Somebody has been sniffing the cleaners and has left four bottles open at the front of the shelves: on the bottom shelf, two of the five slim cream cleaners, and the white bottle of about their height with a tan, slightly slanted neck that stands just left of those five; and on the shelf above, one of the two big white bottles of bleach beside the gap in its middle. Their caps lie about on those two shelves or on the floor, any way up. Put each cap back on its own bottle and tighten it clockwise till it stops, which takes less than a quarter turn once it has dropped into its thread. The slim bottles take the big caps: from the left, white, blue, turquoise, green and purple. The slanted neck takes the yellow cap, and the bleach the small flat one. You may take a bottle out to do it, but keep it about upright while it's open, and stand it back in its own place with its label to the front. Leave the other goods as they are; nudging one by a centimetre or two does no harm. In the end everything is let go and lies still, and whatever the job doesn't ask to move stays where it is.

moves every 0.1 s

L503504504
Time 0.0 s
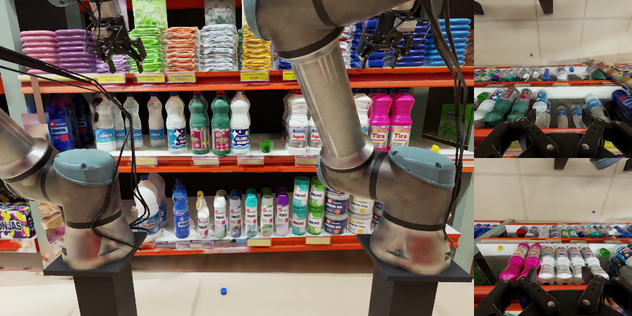C515 R612492481502587549400501502087 L411492489503588547400500506087

L510514513498502501500
L523532527496504502500
L538554543493506503500
L553579555490509505500
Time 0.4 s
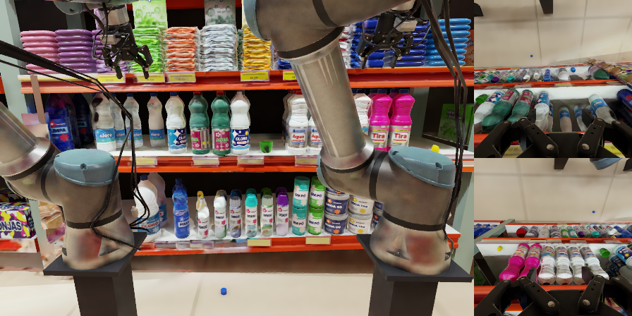C515 R612492481502587549400501502087 L416499495503590544400499509087

L567605561487511506500
L555588548490509505500
L562607545488511506500
L568626537487512507500
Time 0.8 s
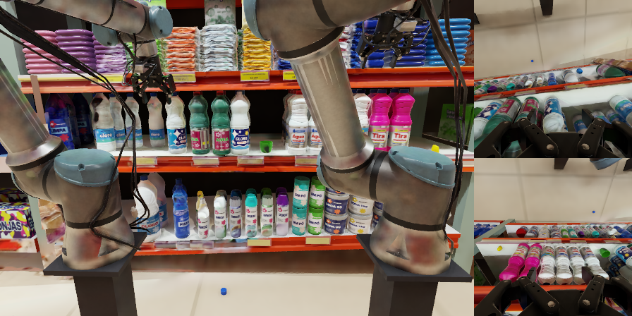C515 R612492481502587549400501502087 L430522508502594535402496517087

L555605527489510506500
L561626519487512508500
L544595510491509506500
L548617502489511507500
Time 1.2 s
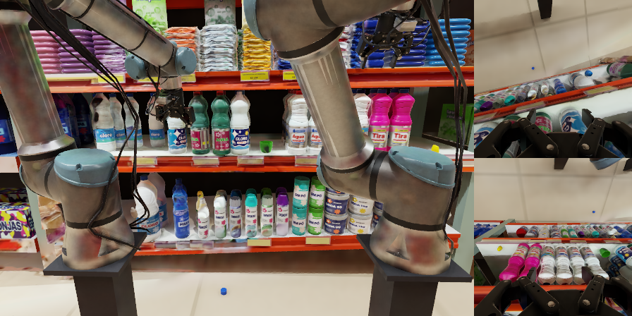C515 R612492481502587549400501502087 L444550514499597525404492526087

L549637490487513509500
L539614489489511507500
L537629476488512509500
L531635464487513510500
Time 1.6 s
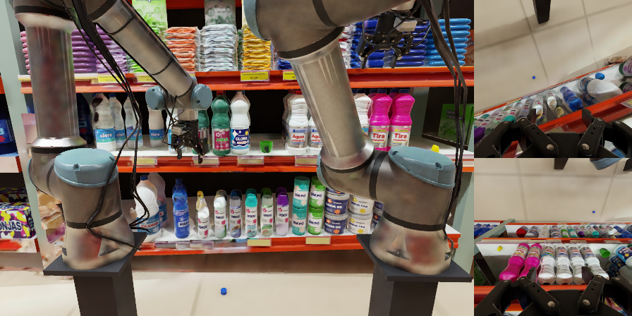C515 R612492481502587549400501502087 L455579511495599516407489536087

L523607468490511508500
L517612458489512509500
L509609451490512509500
L503607446489512509500
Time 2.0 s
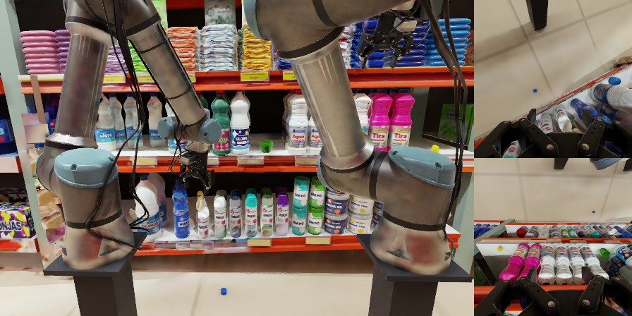C515 R612492481502587549400501502087 L459607502488599508413486546087

L497599444490511509500
L494582450492509508500
L493560461494507506500
L494538474496505504500
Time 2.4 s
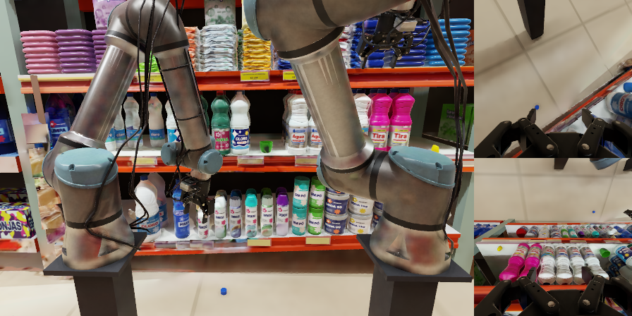C515 R612492481502587549400501502087 L458628490482598502418484554087

L496522485498503503500
L498511492
L499505496
L500502498
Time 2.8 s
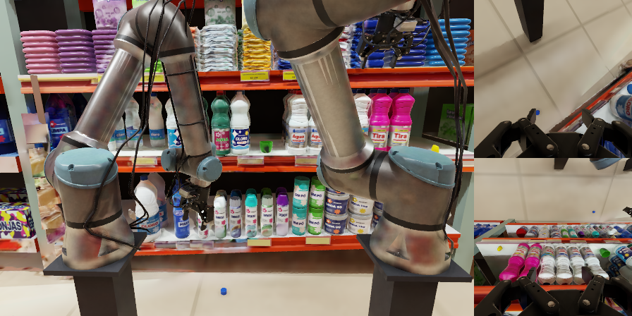C515 R612492481502587549400501502087 L458632487480598501419483556087

hold
hold
L504504503
L512515510500499498500
L526532520500499496500
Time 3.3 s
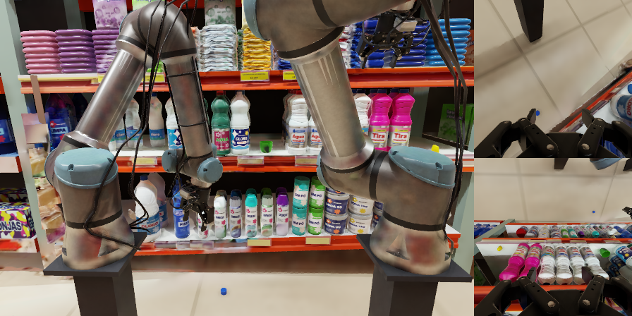C515 R612492481502587549400501502087 L459633488480598501419483556087

L540553531500499494500
L550576539499498492500
L555597543499498490500
L555615542499498489500
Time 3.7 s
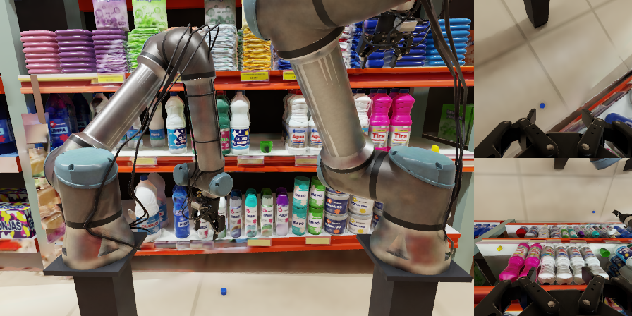C515 R612492481502587549400501502087 L470649496486599500417488555087

L541593531500499491500
L536600526500499491500
L530602521500499491500
L525605516500499491500
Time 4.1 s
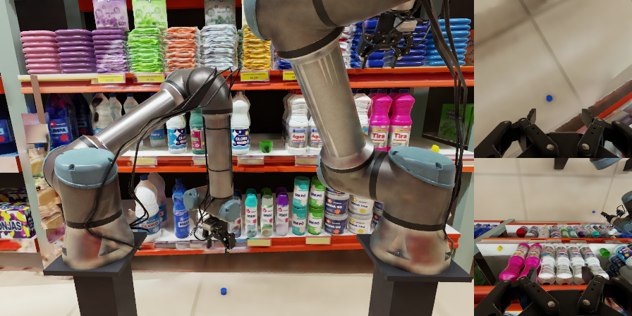C515 R612492481502587549400501502087 L479674503494600500416495554087

L519598512500499492500
L512578507500499494500
L507553504500499496500
L504531502
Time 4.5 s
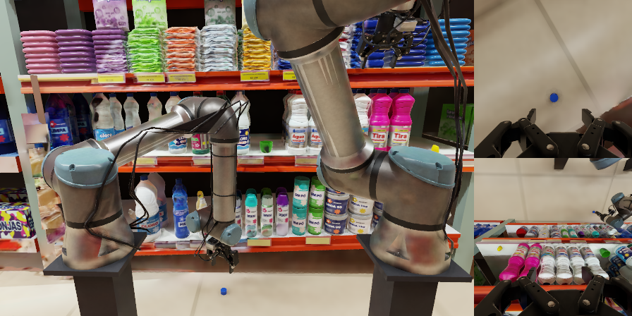C515 R612492481502587549400501502087 L483694505499600500416499554087

L502516501
L501507501
L501503501
hold
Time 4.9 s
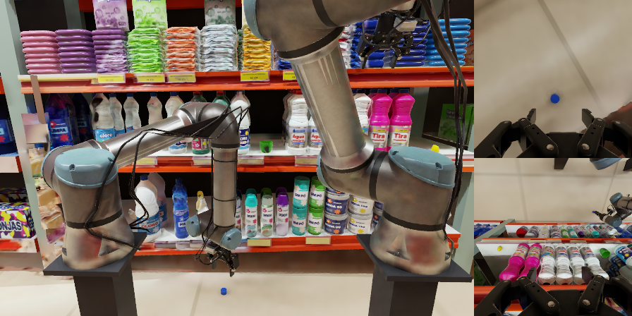C515 R612492481502587549400501502087 L483697505500600500416500553087

hold
hold
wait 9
L501513500
L502543497
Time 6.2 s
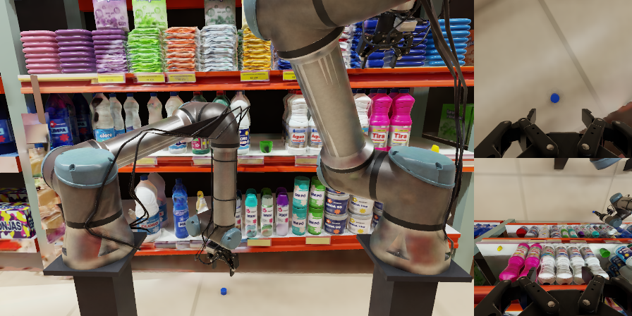C515 R612492481502587549400501502087 L483697505500600500415500553087

L501572493
L500580491
L499564492
L499543494
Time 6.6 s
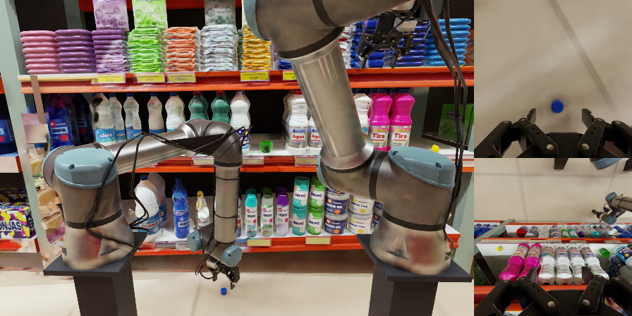C515 R612492481502587549400501502087 L484713503500600500415500553087

L499525496
L499513498
L500507499
L500503499
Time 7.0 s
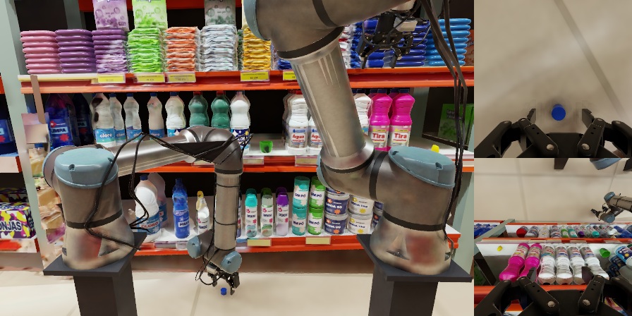C515 R612492481502587549400501502087 L483718503500600500415500553087

hold
hold
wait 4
L500498501
hold
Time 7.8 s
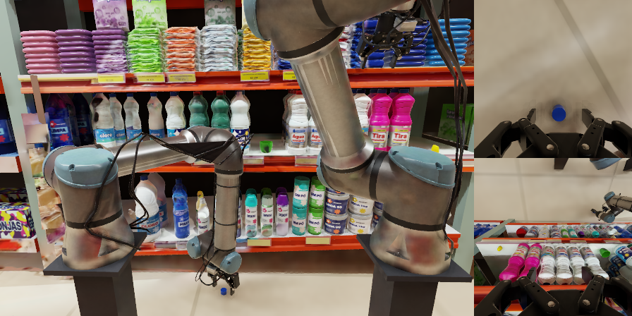C515 R612492481502587549400501502087 L483718503500600500415500553087

hold
hold
L500501500500500500460
L500501500500500500460
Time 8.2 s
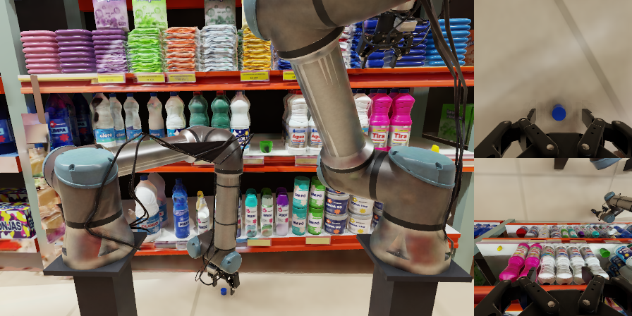C515 R612492481502587549400501502087 L484718503500600500415500553087

L500501500500500500460
hold
L500500500500500500460
L500500500500500500460
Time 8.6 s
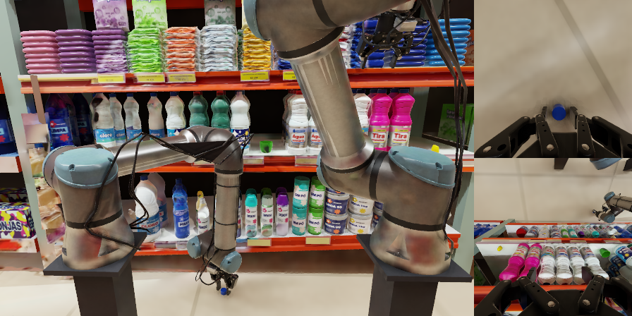C515 R612492481502587549400501502087 L484718503500600500415500553047

L499500500500500500460
L499500500500500500460
L499500500500500500461
L500500499500500500473
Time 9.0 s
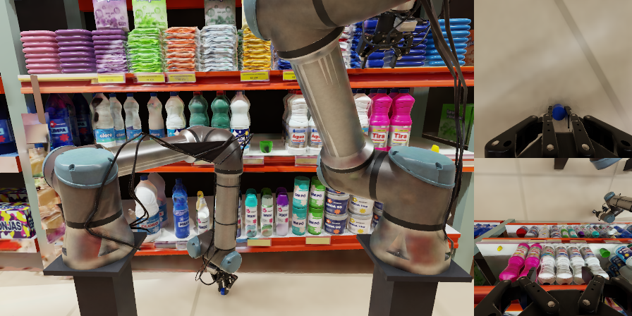C515 R612492481502587549400501502087 L484718503500600500415500553027

L500490499500500500473
L500481499500500500473
L500481500
L502483501
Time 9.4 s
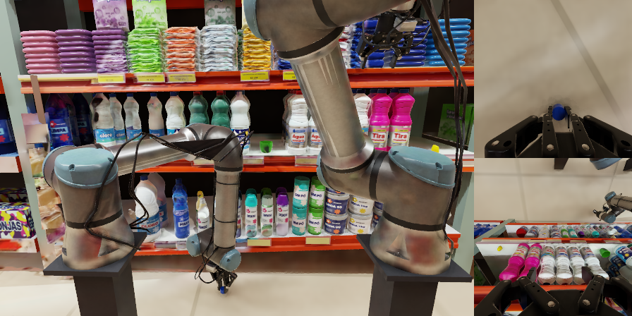C515 R612492481502587549400501502087 L483715502500600500415500553027

L502489501
L501494501
L501496501
L501498501
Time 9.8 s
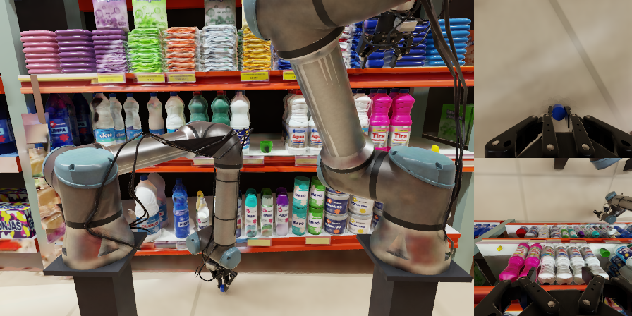C515 R612492481502587549400501502087 L483713503500600500415500553027

L501498501
hold
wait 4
L495491499499499501490
L482465496496495504490
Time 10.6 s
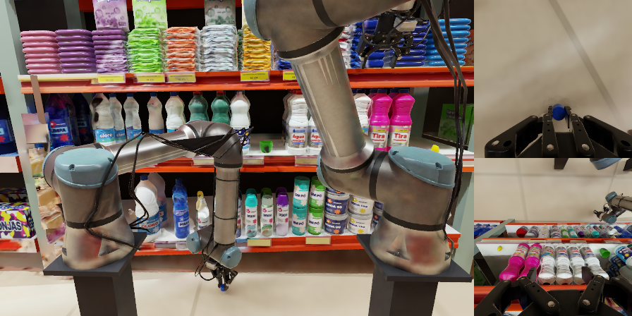C515 R612492481502587549400501502087 L483712503500600500415500553027

L463433490492489508490
L444405481489485511490
L433393473488483512490
L445415476491486510490
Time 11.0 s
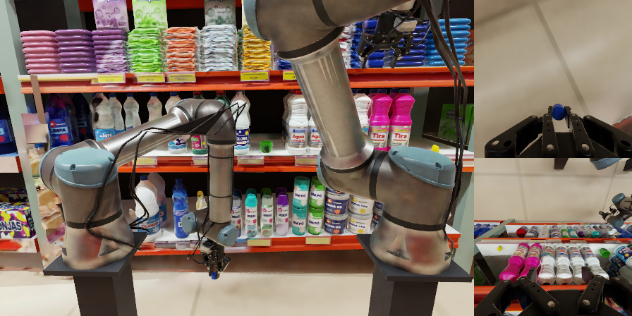C515 R612492481502587549400501502087 L472693500492599492410497544027

L453431477493489508490
L470457483496493505490
L481474489497496503490
L490487494499498501490
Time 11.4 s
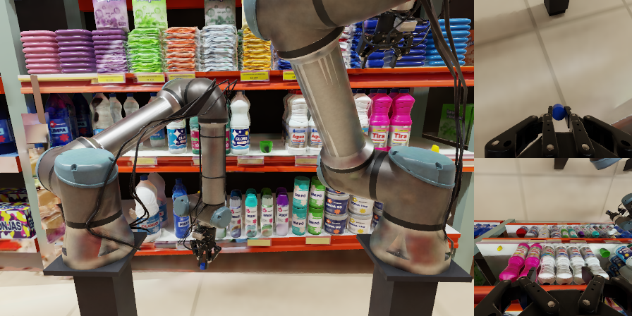C515 R612492481502587549400501502087 L464680495488598487408494538027

L495494497
L497497499
hold
hold
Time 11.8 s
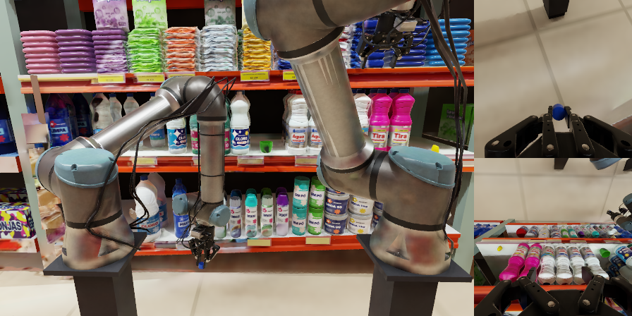C515 R612492481502587549400501502087 L463679495488598486408494538027

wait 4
R499502502500498499500
R495506506499491495500
R488513513499482489500
R478522521498470482500
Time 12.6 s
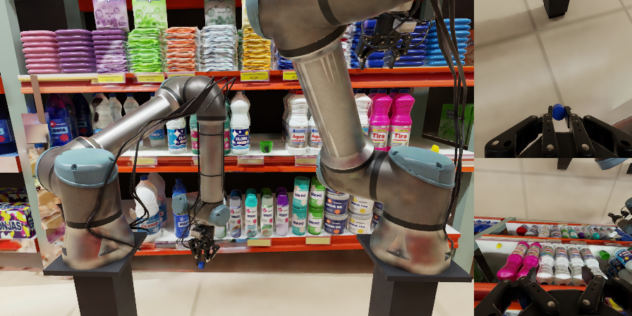C515 R611493482502587549400505496087 L463679495488598486407494537027

R467529530498459475500
R454536536499448469500
R440541540500440464500
R425545541501434460500
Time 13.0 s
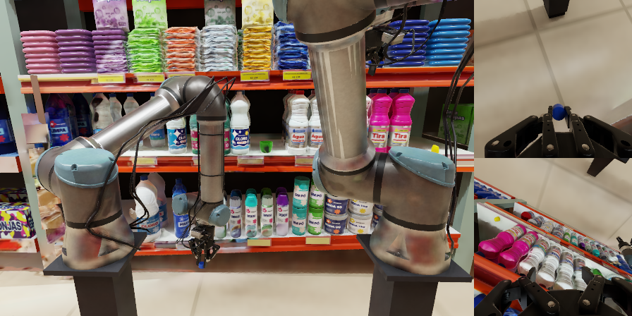C515 R601501490503587549414527458087 L463679495488598487407494538027

R412547538503431457500
R401547531505430456500
R395545522507431456500
R393541512508434458500
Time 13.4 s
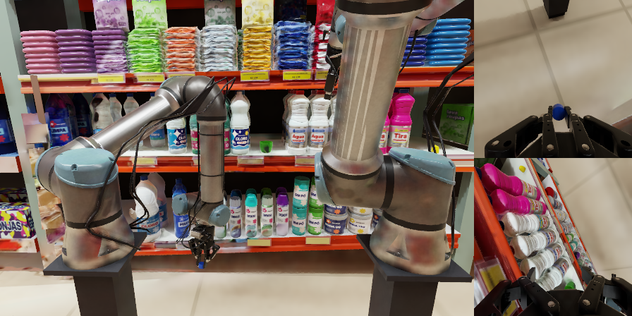C515 R579512499504584554465552422087 L463679495488598486408494538027

R397537503509440462500
R407531495509448466500
R422525491508458473500
R442519490506469480500
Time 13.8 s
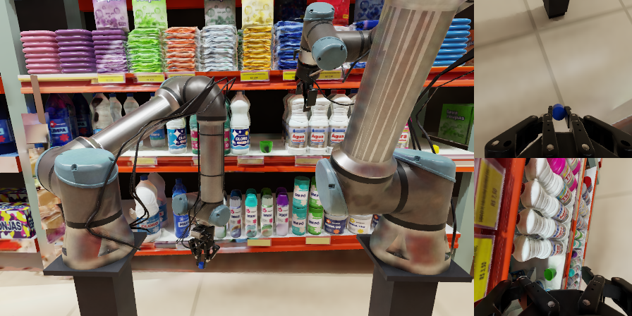C515 R557519499501579562518560422087 L463679495488598486408494538027

R462512492504480487500
R478508495502488492500
R489504497501494496500
R495503499501497498500
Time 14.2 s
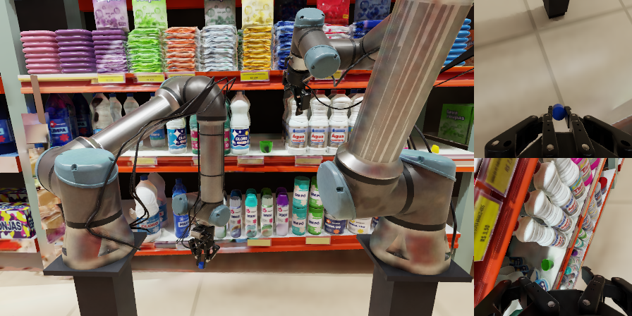C515 R549522497500577564533560427087 L463679495488598486408494538027

R497502499
hold
hold
hold
